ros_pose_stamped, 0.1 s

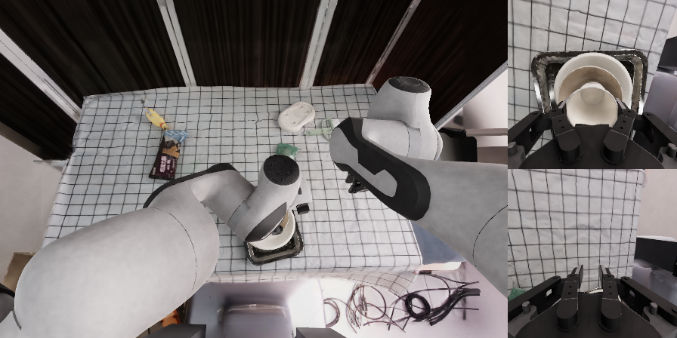R 491 -282 183, -21 0 -98, -98 -5 21, 28. L 415 -55 99, -2 1 -100, -98 -22 2, 68. Camera 226 -11 854, 41 1 -91, 2 -100 0
right_pose: {position: {x: 0.4906, y: -0.2823, z: 0.1833}, orientation: {x: 0.720, y: -0.686, z: -0.075, w: 0.074}}
right_gripper: {position: 0.0275}
left_pose: {position: {x: 0.4151, y: -0.0546, z: 0.0987}, orientation: {x: 0.780, y: -0.626, z: -0.010, w: 0.003}}
left_gripper: {position: 0.0675}

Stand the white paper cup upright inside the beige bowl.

right_pose: {position: {x: 0.4906, y: -0.2823, z: 0.1833}, orientation: {x: 0.719, y: -0.687, z: -0.075, w: 0.074}}
right_gripper: {position: 0.0276}
left_pose: {position: {x: 0.4199, y: -0.0563, z: 0.0949}, orientation: {x: 0.782, y: -0.623, z: 0.000, w: 0.001}}
left_gripper: {position: 0.0676}
